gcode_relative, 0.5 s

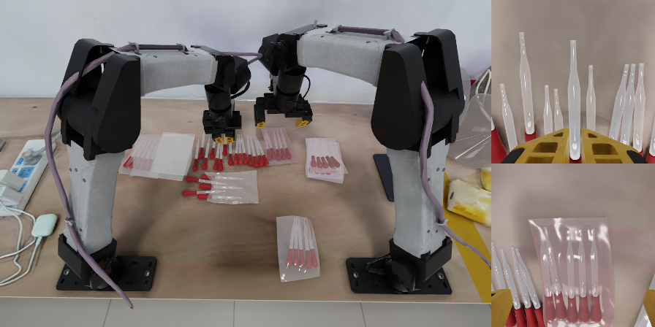R 384 -83 68, 7 4 -100, 7 -100 -3, 93. L 355 73 33, -1 -1 -100, 2 -100 1, 6. Camera -79 1 562, 55 2 -83, 1 -100 -2

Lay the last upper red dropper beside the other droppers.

T1 G91 G1 X2.3 Y3.4 Z-33.6 A-1.5 B2.3 C1.6 S88.5
T2 G91 G1 X0.5 Y-0.5 Z-3.1 A0.1 B0.1 C0.0 S18.2
